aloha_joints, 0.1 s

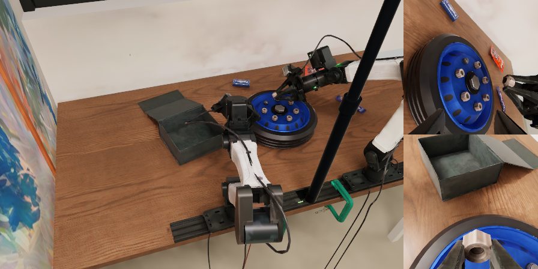R joints 19 83 52 -10 -46 -38, 320 -22 195, 28 83 -48, 96 -27 9, 20. L joints -15 34 22 -8 21 -52, 249 130 209, 77 -55 -34, -6 -58 81, 38. Camera -487 511 912, 68 -21 -70, -29 -96 0
[-0.257, 0.599, 0.383, -0.147, 0.362, -0.905, 0.39, 0.331, 1.445, 0.905, -0.171, -0.800, -0.670, 0.21]

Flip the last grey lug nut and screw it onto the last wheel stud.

[-0.175, 0.761, 0.698, -0.576, 0.090, -0.277, 0.40, 0.383, 1.701, 1.412, -0.714, -0.410, -1.295, 0.13]
